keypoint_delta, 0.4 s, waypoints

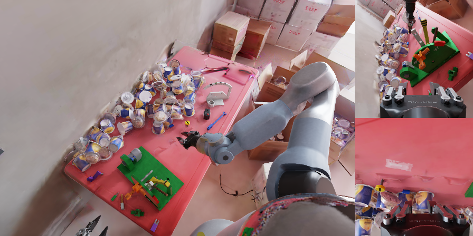R 12 821 511, -50 63 60, -73 6 -68, 31. L -238 708 115, 22 50 84, 38 75 -55, 46. Camera 906, 0 80 60, 100 0 0

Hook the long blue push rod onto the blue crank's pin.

R519489531599527494565517542 L501501500501503497498496502
